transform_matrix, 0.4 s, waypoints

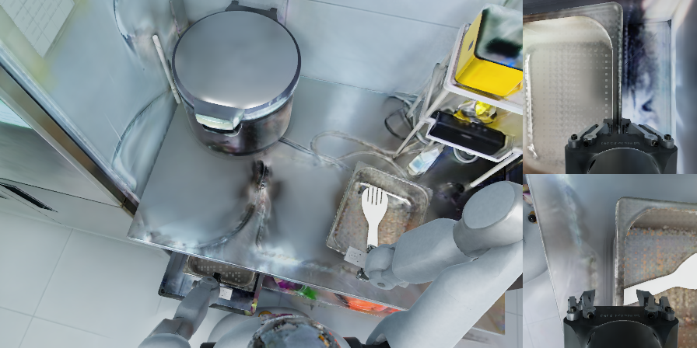R 259 -297 630, 22 -11 -97, 87 -42 24, 64. L 286 207 102, 26 -6 -96, -92 28 -27, 12. Camera 65 41 1821, 39 -2 -92, -3 -100 1
right matrix: 0.438 0.873 0.216 0.259 0.899 -0.424 -0.109 -0.297 -0.004 0.242 -0.970 0.630; gripper: 0.064
left matrix: -0.286 -0.922 0.262 0.286 -0.958 0.280 -0.062 0.207 -0.016 -0.268 -0.963 0.102; gripper: 0.012

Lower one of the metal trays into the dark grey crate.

right matrix: 0.440 0.873 0.208 0.261 0.898 -0.428 -0.103 -0.298 0.000 0.232 -0.973 0.627
left matrix: -0.289 -0.922 0.259 0.285 -0.957 0.283 -0.060 0.207 -0.018 -0.265 -0.964 0.091; gripper: 0.000
